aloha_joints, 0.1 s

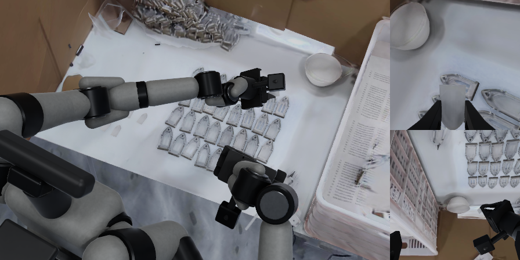R joints 51 78 112 -141 17 -67 -88, 275 -259 331, 56 -3 -83, 3 100 -1, 89. L joints -43 -7 -51 -65 9 37 -10, 599 -181 161, 59 -51 -63, -80 -46 -38, 18. Camera -187 -363 1270, 45 24 -86, 47 -88 0
[-0.759, -0.119, -0.883, -1.128, 0.150, 0.649, -0.173, 0.20, 0.886, 1.361, 1.953, -2.463, 0.298, -1.178, -1.527, 0.99]

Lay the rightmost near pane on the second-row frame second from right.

[-0.617, -0.266, -0.695, -1.009, 0.068, 0.674, -0.097, 0.13, 0.886, 1.361, 1.953, -2.463, 0.298, -1.178, -1.527, 0.99]
